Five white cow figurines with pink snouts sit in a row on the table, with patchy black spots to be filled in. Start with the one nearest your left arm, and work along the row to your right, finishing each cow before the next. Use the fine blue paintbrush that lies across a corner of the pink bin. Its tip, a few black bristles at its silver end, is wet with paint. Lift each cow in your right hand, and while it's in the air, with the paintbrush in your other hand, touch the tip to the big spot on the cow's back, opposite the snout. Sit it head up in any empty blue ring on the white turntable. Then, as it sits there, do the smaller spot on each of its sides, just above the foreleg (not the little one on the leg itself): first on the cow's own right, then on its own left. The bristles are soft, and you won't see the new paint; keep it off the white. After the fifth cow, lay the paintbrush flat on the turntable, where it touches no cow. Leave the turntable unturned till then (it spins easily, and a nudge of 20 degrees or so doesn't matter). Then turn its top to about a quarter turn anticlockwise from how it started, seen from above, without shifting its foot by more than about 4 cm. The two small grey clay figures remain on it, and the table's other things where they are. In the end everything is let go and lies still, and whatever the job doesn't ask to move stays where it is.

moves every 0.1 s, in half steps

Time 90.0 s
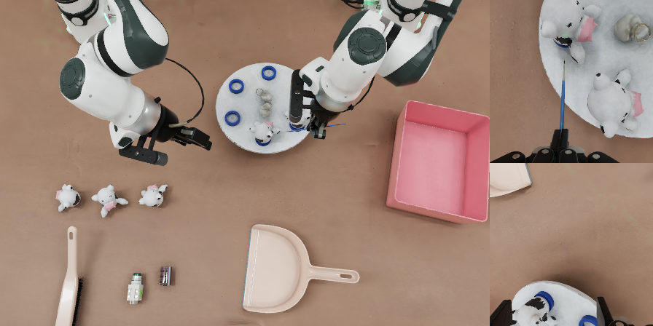C570 R468712339547588501417544535078e386606435 L540726355488599502510499600003e611603438

R502506494 L503498502
R502504497 L503498502
L503498502
L503498502
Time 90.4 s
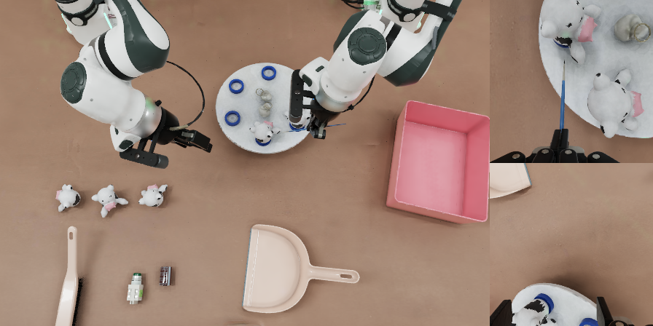C570 R469713338547588501417544535078e386607434 L540726355488599502510499600003e611603438

L503498502
L503498502
hold
L503498502
L503498502
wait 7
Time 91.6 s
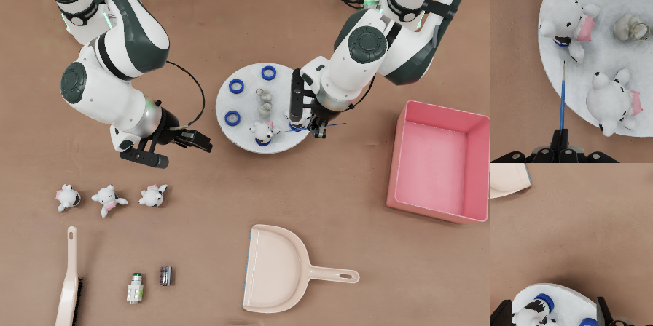C570 R469713338547588501417544535078e386607434 L540725355488599502510500600003e611602439

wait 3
L492502497
L483506496
L469512496
L453518495
L453518495
L456518490
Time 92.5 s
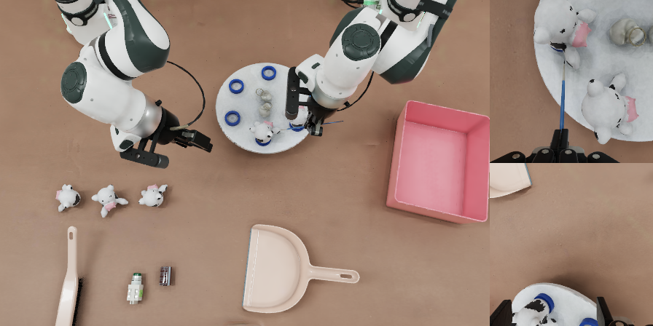C570 R469713338547588501417544535078e387607434 L538726357489599502510500600003e610602439

L465516484
L473514482
L476512482
L478512483
